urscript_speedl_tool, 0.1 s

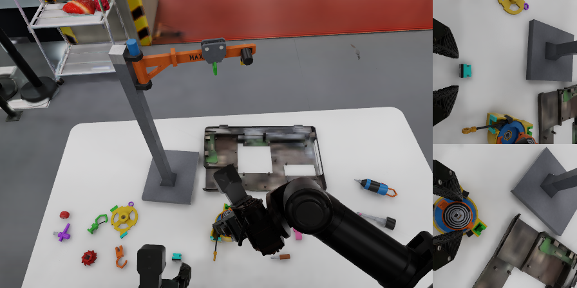R -5 765 287, -24 88 41, 85 -1 53, 44. L -149 792 173, 3 79 61, 100 0 -5, 41. Camera 845, -4 82 56, 100 5 0

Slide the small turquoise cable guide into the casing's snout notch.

speedl(in_tool([-0.017, -0.002, 0.029, 0.00, 0.00, 0.00]), a=5) # right
rq_move(255) # right
speedl(in_tool([0.000, 0.000, 0.000, 0.00, 0.00, 0.00]), a=5) # left
rq_move(148) # left
